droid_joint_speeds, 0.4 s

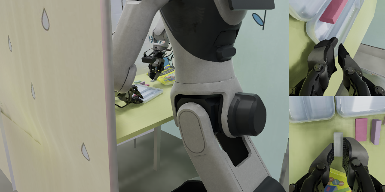R joints 25 -70 -71 -89 -23 -26 -2, 388 -167 50, -6 32 -95, 99 17 0, 13. L joints 78 -64 -58 -83 3 -11 -65, 271 38 23, -9 -87 -49, -11 -48 87, 0. Camera -629 860 484, 68 -64 -35, -69 -73 0

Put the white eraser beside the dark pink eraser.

[-0.17, 0.01, -0.03, 0.29, -0.16, -0.08, -0.17, 1.00, 0.00, 0.00, 0.00, 0.00, 0.00, 0.00, 0.00, 1.00]
